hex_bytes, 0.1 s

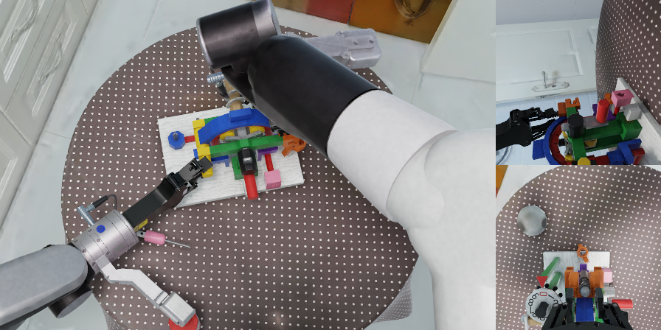R 48 904 385, 23 97 5, 19 1 -98, 28. L -67 953 316, 74 13 65, -16 99 -3, 16. Camera 1075, 0 95 32, 100 0 0

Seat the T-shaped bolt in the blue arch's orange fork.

8868207747FC7E782C74C800800800800800800FFF
